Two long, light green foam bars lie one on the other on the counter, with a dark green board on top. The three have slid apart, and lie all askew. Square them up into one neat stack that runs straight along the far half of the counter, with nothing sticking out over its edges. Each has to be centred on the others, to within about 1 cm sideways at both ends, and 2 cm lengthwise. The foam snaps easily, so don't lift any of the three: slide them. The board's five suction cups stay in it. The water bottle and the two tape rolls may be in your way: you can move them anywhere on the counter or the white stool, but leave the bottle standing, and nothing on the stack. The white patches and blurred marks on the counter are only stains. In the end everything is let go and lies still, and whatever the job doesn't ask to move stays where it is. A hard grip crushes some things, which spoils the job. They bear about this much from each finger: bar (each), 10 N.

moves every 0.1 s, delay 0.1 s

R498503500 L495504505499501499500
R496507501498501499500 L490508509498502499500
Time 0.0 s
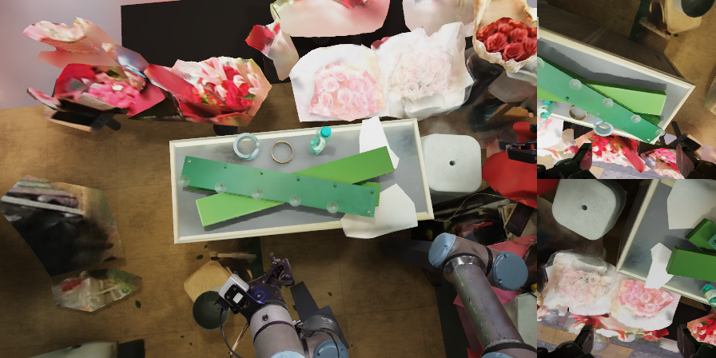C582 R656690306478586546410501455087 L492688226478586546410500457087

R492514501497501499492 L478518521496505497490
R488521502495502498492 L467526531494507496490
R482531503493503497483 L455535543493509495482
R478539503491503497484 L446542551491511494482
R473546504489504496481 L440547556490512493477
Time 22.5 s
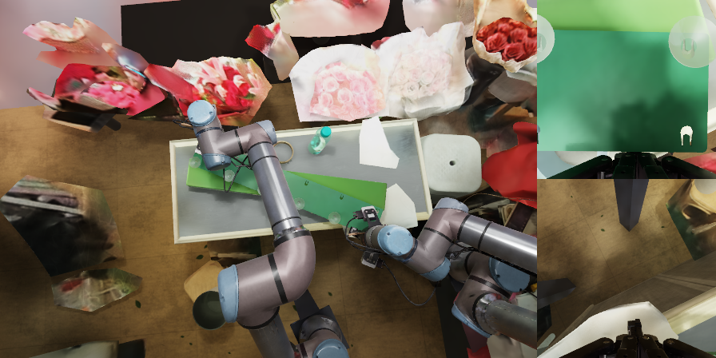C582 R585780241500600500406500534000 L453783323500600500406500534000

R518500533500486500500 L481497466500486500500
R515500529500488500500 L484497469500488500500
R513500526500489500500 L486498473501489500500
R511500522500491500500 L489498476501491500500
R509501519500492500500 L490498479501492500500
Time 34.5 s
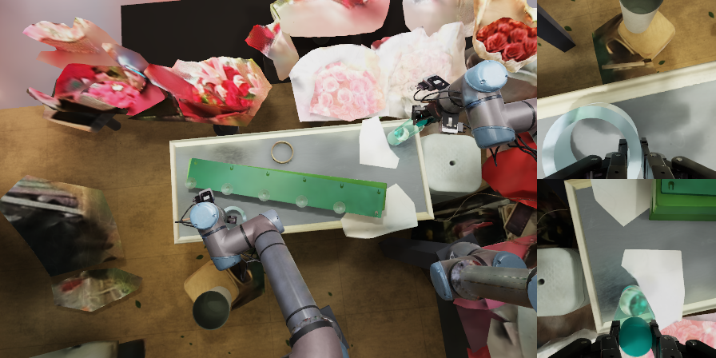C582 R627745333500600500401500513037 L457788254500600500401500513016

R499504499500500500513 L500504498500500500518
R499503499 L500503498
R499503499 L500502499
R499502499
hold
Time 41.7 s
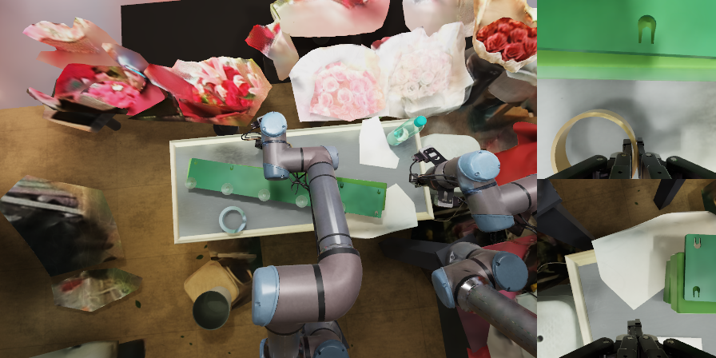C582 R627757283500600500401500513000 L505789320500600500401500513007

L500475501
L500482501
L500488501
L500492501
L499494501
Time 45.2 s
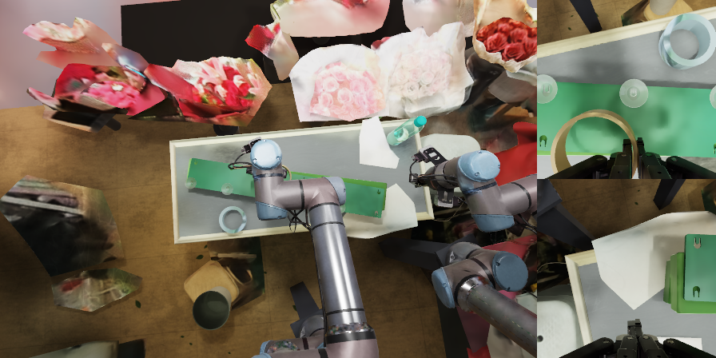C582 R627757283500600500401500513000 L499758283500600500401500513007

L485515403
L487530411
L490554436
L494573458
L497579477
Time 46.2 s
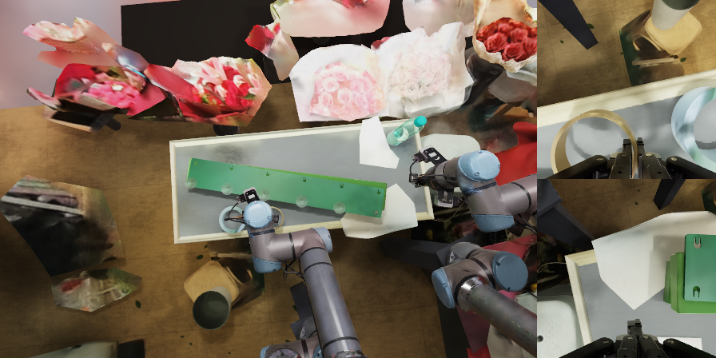C582 R627757283500600500401500513000 L494786255500600500401500513007

L500519500500500500517
L500512500500500500517
L500506500500500500517
L500503501500500500517
L500501501500500500515
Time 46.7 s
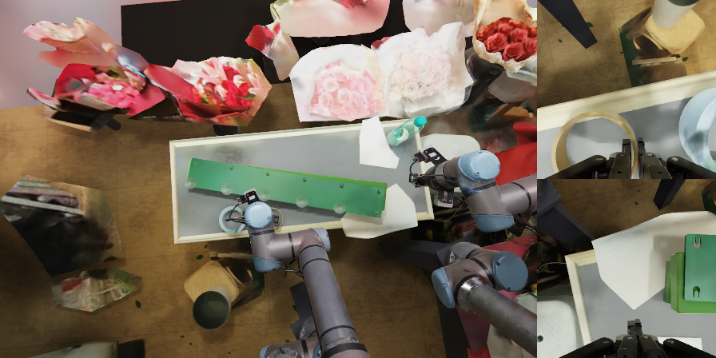C582 R627757283500600500401500513000 L494792255500600500401500513024

hold
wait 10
R495501494501500500500 L500492500
R491502488502500500500 L500483500502500500500
R479504474505501500500 L499464500504500499500
R470506461507501499500 L499447500506500499500
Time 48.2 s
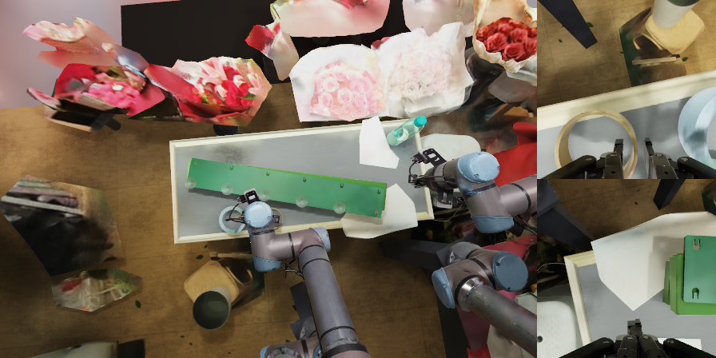C582 R626757282500600500401500513000 L494790255500600500401500513024

R459508446510501499500 L478444502508500499495
R451509435511501498500 L457446504509500499495
R446510428513502498500 L434461506510500499489
R443510423513502498500 L416474508510500499489
R441517425514502499500 L406486512511500499485
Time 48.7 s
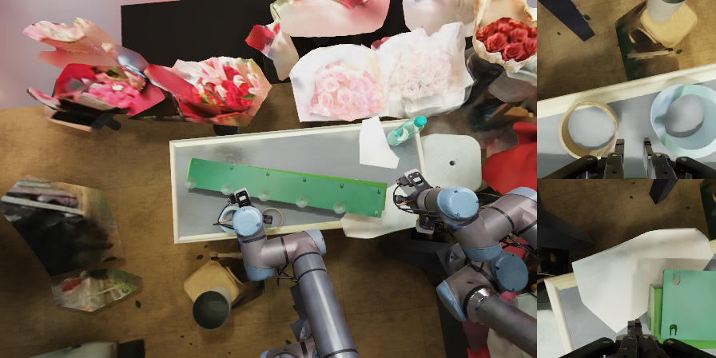C582 R612760264502599512401501515000 L483775256501600509401500513019

R440524427515502499500 L401496516511499499488
R444542447514501499500 L403506527511499499484
R448558465513501499500 L407514537511499499488
R456568485511500499500 L426530542509500499489
R463573499509500499500 L443544543507500499493
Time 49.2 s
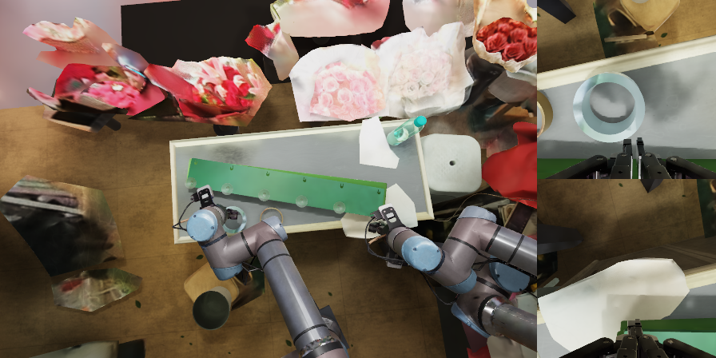C582 R595771248504597526401500516000 L455775264502598521401500512005

R472564506507500499500 L464547535504500499495
R480553508506500499500 L479545527
R487536506504500499500 L489533518
R493522504 L495522510
R496512502 L498513505
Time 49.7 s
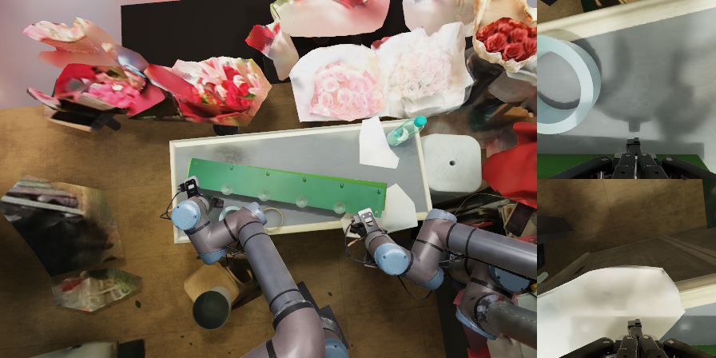C582 R588787250505595532401500516000 L447787273503597524401500512000

R498506501 L499507503
R499504500 L500504501
R500502500 L500503501
L500502500
hold
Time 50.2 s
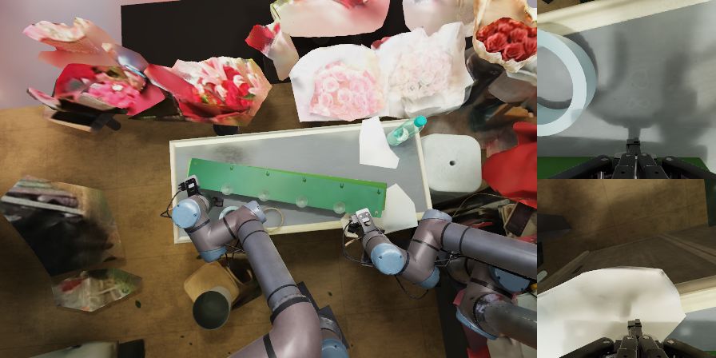C582 R587789251505594532401500516000 L446788274503597524401500512000

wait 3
R501500505 L501500502
R502500510 L501500505
R503500518500498500500 L502500509
R504500525 L503499513
R505500530500497500500 L503500515
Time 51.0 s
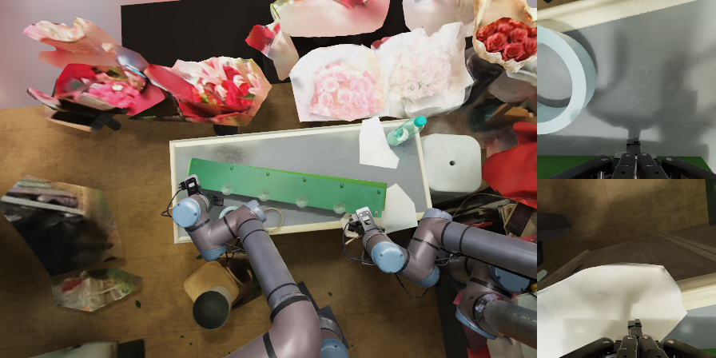C582 R588789253505594532401500516000 L447789275503597524401500512000

R506500533500497500500 L503500516
R506500534500496500500 L503500516
R506500535500496500500 L503500515500499500500
R505500537500496500500 L503500514500497500500
R505500540500495500500 L502500514500496500500
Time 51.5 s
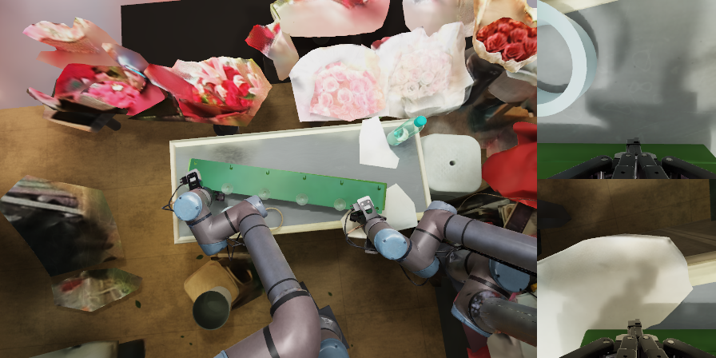C582 R589789263504594533401500512000 L448789280503597524401500511000

R504500542500495500500 L502500513500495500500
R503499545500494500500 L502500514500494500500
R503499547500494500500 L502500514500494500500
R503499547500493500500 L502500514500494500500
R503500548500493500500 L502499514500494500500
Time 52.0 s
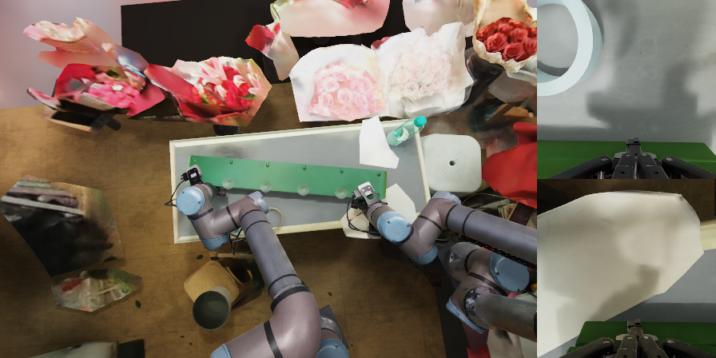C582 R591789275502595533400500506000 L448789284502597524400500506000

R503500548500493500500 L502499514500494501500
R503500548500494500500 L502499515500493501500
R503499548500494500500 L502500515500493501500
R502499548500494501500 L503500515500493500500
R502499548500494501500 L503500515500493500500
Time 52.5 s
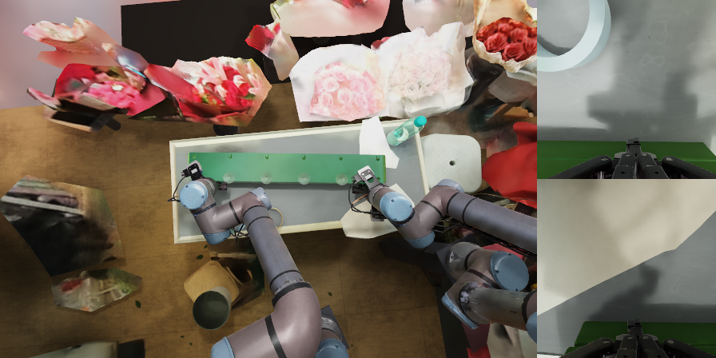C582 R592789288500595533400500500000 L449789288500597524400500500000

R502499546500494501500 L503500514500494500500
R502499544500494500500 L503500513500494500500
R501500539500495500500 L503500511500495500500
R501500534500495500500 L503500510500496500500
R501500529500496500500 L502500509500496500500
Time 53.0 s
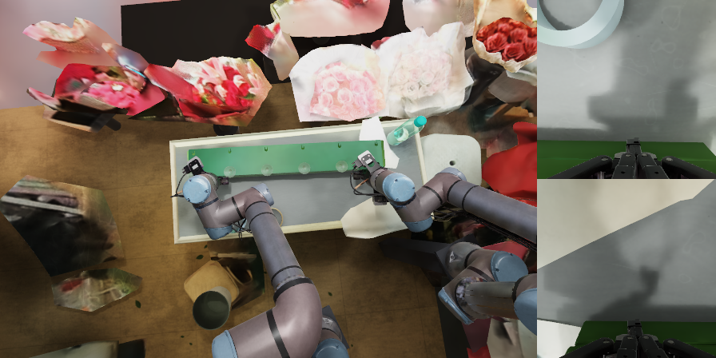C582 R592789301498595532400500494000 L450789292498597524400500493000

R501499526500497500500 L502500508500497500500
R500499519 L502500505
R500499513 L501500503
R500500508 L501500502
R500500504
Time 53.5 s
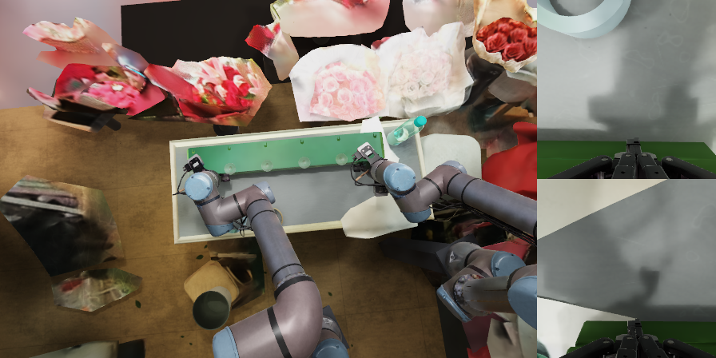C582 R592789307497595532400500491000 L450789294498597525400500490000

R500500503
hold
hold
hold
hold
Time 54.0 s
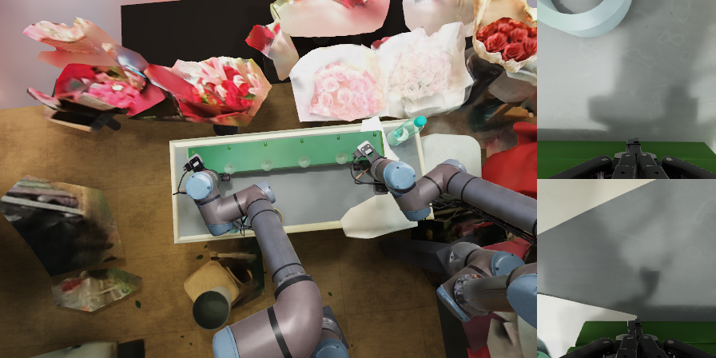C582 R592789309497595532400500491000 L450789294498597524400500490000

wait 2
R501498491 L500498493
R501496483 L499495486
R501488474 L500486480500501500500
R500479469500501500500 L499475476
R502457470 L500456476
R503438473 L500440477
R512420480499501500535 L497424480500501500534
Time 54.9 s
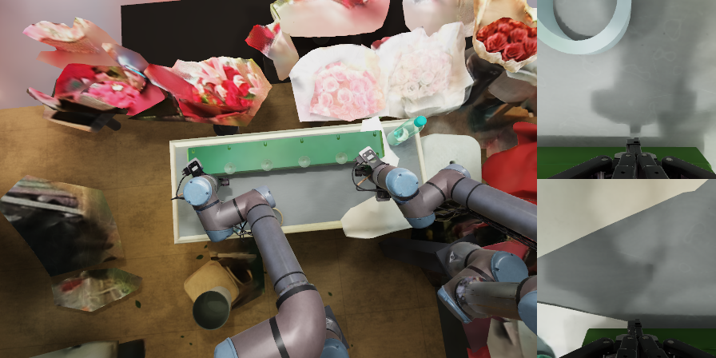C582 R593782301497595532400500491000 L450782288498597524400500491000

R520408486497500500535 L494414483500500500534
R529407492496500500540 L490412487500500500540
R537409496495500500540 L487415489500500500540
R535424498495500500540 L488429491500500500540
R531438499496500500540 L489442493500500500540
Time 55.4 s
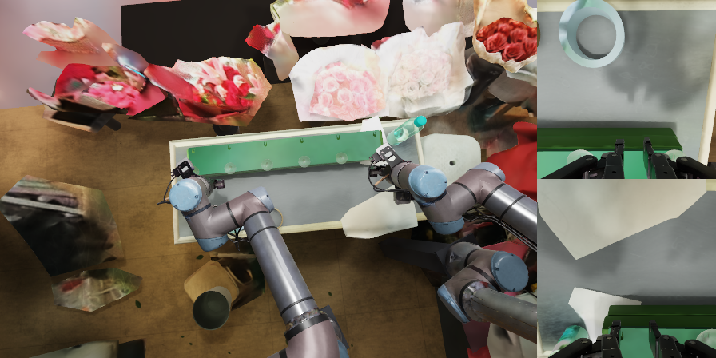C582 R600756298498596528400500492040 L448758284498597524400500491037

R521459500497500500540 L493461495500500500540
R513474500498500500540 L495475497501500500540
R507486500499500500530 L497486498501500500540
R503493500500500500515 L499492499501500500534
R501496500500500500508 L499495499501500500519
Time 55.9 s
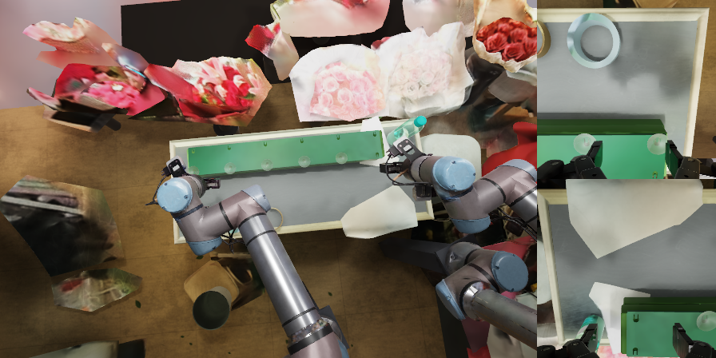C582 R605746298498597526400500492081 L446749283498597524400500491078

R501498500500500500506 L499496500500500500509
L499497500500500500506
L500498500
hold
hold
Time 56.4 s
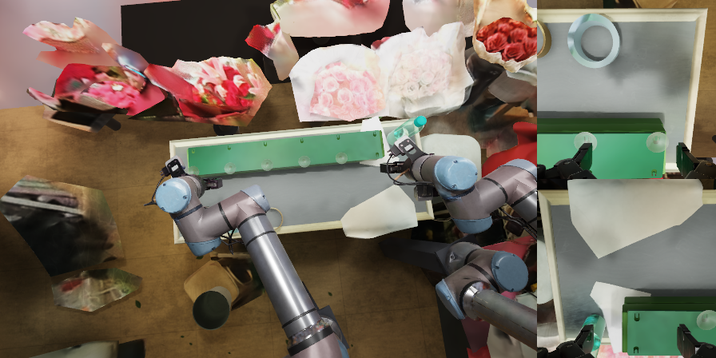C582 R605746298498597526400500492087 L446748283498597524400500491087

hold
hold
hold
hold
hold
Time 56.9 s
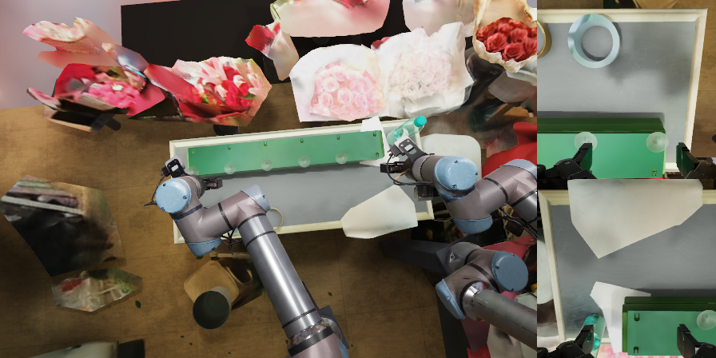C582 R605745298498597526400500492087 L446748283498597524400500491087

hold
hold
hold
hold
hold
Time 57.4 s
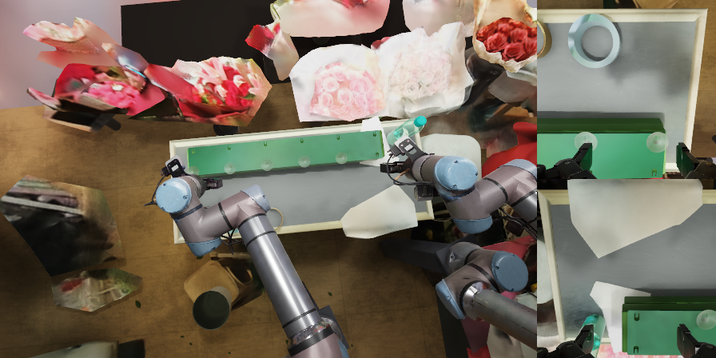C582 R605745298498597526400500492087 L446748283498597524400500491087

hold
hold
hold
hold
hold
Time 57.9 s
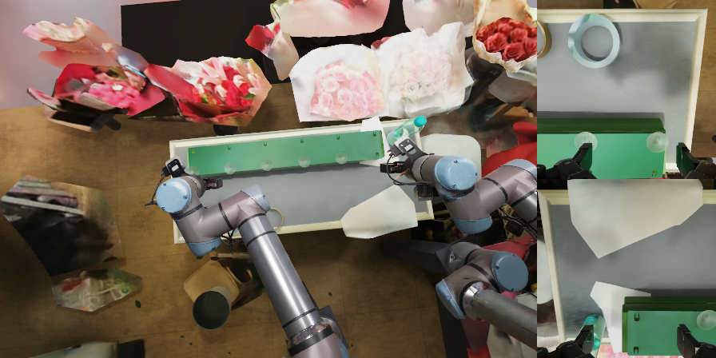C582 R605746298498597526400500492087 L446748283498597524400500491087

done
